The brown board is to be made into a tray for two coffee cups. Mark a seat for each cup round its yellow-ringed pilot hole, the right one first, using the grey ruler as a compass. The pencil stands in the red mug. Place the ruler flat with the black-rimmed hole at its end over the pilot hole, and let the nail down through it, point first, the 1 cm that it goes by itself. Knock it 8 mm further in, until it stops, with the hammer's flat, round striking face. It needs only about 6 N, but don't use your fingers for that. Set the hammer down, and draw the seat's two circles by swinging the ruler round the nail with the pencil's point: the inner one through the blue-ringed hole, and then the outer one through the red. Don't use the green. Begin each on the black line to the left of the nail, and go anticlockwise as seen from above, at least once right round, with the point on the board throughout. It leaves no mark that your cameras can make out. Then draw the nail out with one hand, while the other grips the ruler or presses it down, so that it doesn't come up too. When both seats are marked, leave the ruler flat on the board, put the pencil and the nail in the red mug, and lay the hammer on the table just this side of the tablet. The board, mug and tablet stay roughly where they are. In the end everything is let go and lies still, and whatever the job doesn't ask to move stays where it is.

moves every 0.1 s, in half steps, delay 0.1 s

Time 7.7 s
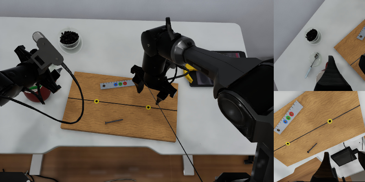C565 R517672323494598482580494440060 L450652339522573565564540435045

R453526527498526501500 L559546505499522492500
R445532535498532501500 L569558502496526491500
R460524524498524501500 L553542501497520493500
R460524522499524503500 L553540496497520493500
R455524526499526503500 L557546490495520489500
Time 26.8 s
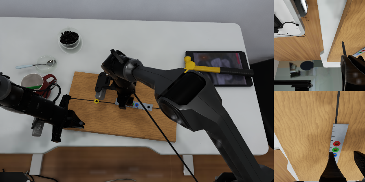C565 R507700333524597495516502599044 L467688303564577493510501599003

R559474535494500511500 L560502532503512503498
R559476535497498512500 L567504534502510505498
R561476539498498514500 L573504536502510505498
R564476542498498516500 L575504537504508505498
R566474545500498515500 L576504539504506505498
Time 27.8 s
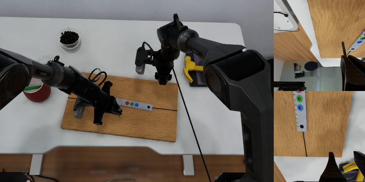C565 R536689351508600494513505599044 L498689316562577488517502599003

R553478536507496512500 L580502543504494500498
R547480532507498510500 L578500542504494500498
R529486522506500508500 L552498529504496500498
R517492514505500507500 L544500526505496502498
R510494509502500505500 L542502525507496501498
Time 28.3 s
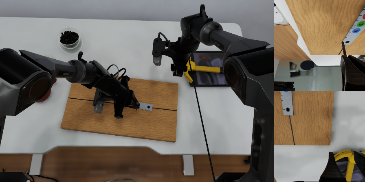C565 R545686356503600498511502599044 L511690322563577489513503599003

R508494508 L544504526506496499498
R508494508502500504500 L541502523506496499498
R506494508 L531500521506496499498
R503494507 L526500519507498501498
R501494506 L522502516507500501498
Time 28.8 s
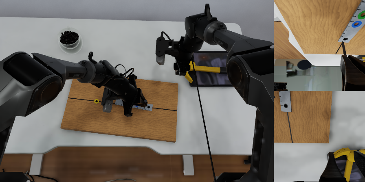C565 R547686357502600499510501600044 L517692324564577491509504599003

R498494505 L521504517507500501498
R496494506 L520504515508498499498
R496494506 L517502514508498499498
R498494505 L515500513508500499498
R498494505 L513500514508502499498
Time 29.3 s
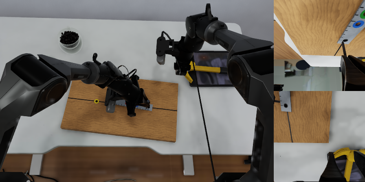C565 R547685357501600499510501600044 L519695325563577492508504600003

R498496505 L510498513509502500498
L510494513508502499498
L509492511508502499498
L509492511508502499498
L509492511508500499498
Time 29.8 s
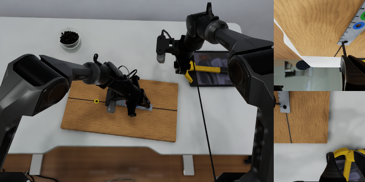C565 R547685358501600500510500599044 L519695325563577492508504600003

L509492511508500499498
L507492510506500499498
L506494508
L504494505
L501496502
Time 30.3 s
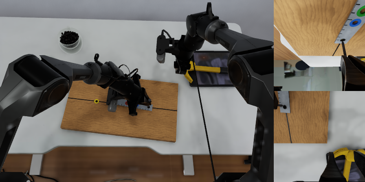C565 R547685358501600500510500599044 L521695327564577494508501600003

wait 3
L500502500
L500504500
L503508501
L503514501
L503518501
L499524498
L499522498
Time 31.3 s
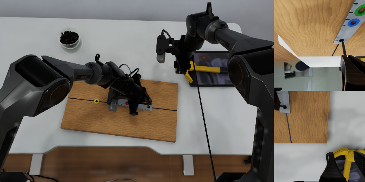C565 R547685358501600500510500599044 L521696327564577494509500600003

L500520500
L500514500
L500510500
L500508500
L500508500
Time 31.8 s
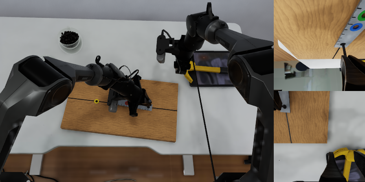C565 R547685358501600500510500599044 L521698327564577494509500600003

L500508500
L500506500
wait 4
L500502500
hold
L500502500500500500528
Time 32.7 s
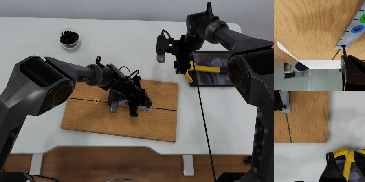C565 R547685358501600500510500599044 L521699327564577494508501600003

L499502498500500500528
L500500500500500500519
hold
hold
hold
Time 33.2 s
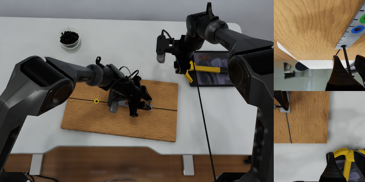C565 R547685358501600500510500599044 L521699327564577494508501600030

hold
R509502500504500500500 L480492500
R517502504507500501500 L460482503
R538506507518498501516 L439470505501502502500
R557506514526498499516 L429458512
R574508520534498498508 L429454512512514497515
R585508524540496497500 L430458509520526496515
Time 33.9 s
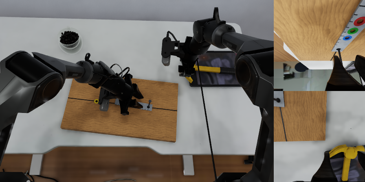C565 R554687359499599510511490599059 L510695329563578495508500600037

R563504518530496498500 L453470503518524496508
R563502518531496497500 L455472502521526497500
R570502520536496497500 L450470505525530498500
R555500515529496496500 L460474503520524496500
R562500516531496497500 L452472506523526497500
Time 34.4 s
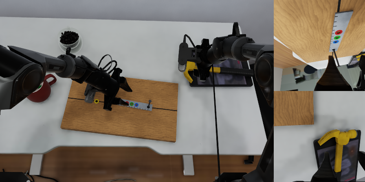C565 R566689362500596529510471595059 L501691330563578496523486596045

R566500517533496496500 L449470507524528496500
R555500515527498497500 L460474503521524497500
R552502514525498498500 L458474503523524497500
R545506513523498498500 L458474503523524497500
R543512509522498499500 L460474503523524497500
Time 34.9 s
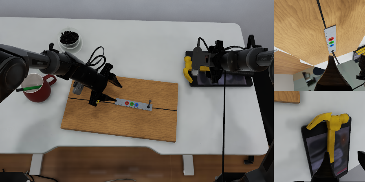C565 R578689365501588547508453588059 L492688332563577498537472589045

R530512504513498501500 L474478501514518498500
R519514503509500500500 L476480500512514497500
R512516501 L479480496512514497500
R511518500 L479482496512514497500
R512518497503502501500 L481482497512512497500
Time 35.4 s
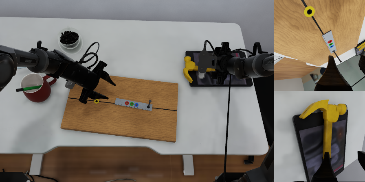C565 R583691367501584554506446584059 L486685334564577500545463581045

R513516499 L482482499510510498500
R508512499 L488484499507508497500
R504514498 L495486498503506497500
R502516499 L498488495
R501516502 L499488494
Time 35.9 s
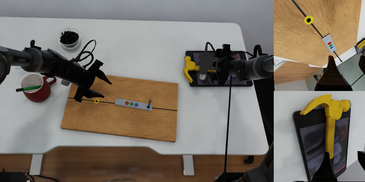C565 R585694367501584554507446584059 L483684334564577501548459577045

R501510502 L500488496
R502504504 L500490496
R502498504 L500492496
R502498504 L500494496
R502500504
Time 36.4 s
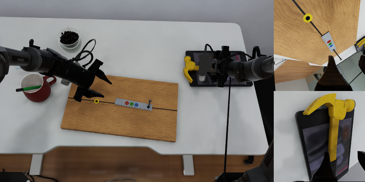C565 R585695366501584554507446584059 L483683334565576500549458577045

R502500504
hold
hold
hold
hold
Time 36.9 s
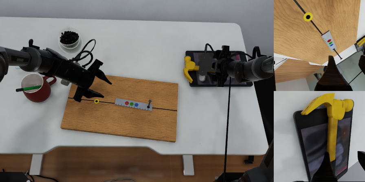C565 R585695367501584555507445583059 L483683334565576500549458577045

hold
R500506500498500501500
R498510501496498502500
R500522504492498501473
R500530504487498501473
R500526500487498501486
R501526497489498500500
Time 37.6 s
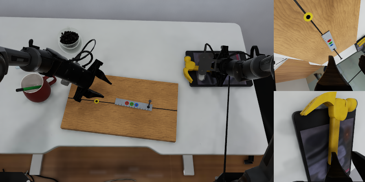C565 R585698368499585552508448585034 L483683334565576500549458577045

R501524497491498500500
R502524499493498499500
R501520497493500499500
R502518499
R502518499
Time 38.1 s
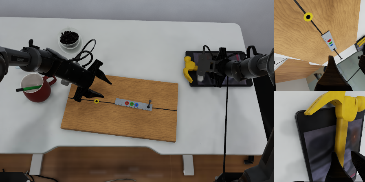C565 R585703368499587549508451587034 L483683334565576500549458577045

R500518500
R499514498
R500510500
R498504501
hold
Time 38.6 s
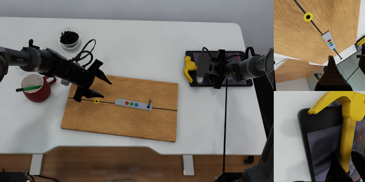C565 R585706368499588547508453588034 L483683334565576500549458577045

hold
hold
hold
hold
R498502501499498498466
R498502501500498500466
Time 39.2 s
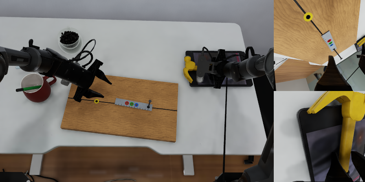C565 R585706368499588548507452588028 L483683334565576500549458577045

R499502498500498500479
R497502499500500500479
R497500499500500500479
R497494499
R499488498
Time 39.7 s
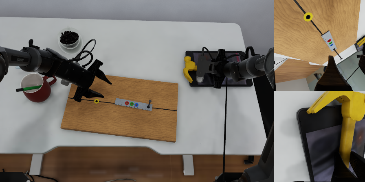C565 R585706368499588548507452588022 L483683334565576500549458577045

R498474495498500501490
R494460492496502502490
R486450478492510501490
R479438472492514501490
R465436465489520505490
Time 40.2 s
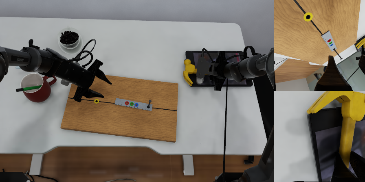C565 R584704362501592539509461592022 L483683334565576500549458577045

R456436460488526507490
R461446471492524508490
R459452466490524511490
R455456458487526515490
R464458468490524513490
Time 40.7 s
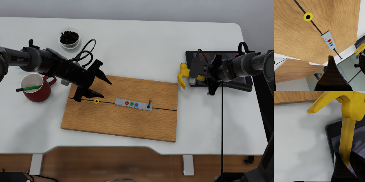C565 R577698352503596528524473593022 L483683334565576500549458577045

R457460462488524516490
R451460458485524520490
R462464473489520516490
R459466468487520519490
R455466463486522522490
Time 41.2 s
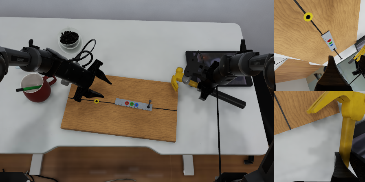C565 R568695342496599513542490590022 L483683334565576500549458577045

R449464455482526528490
R446464452479528531490
R444464452477528532490
R445464454478526534490
R448464457478526534490
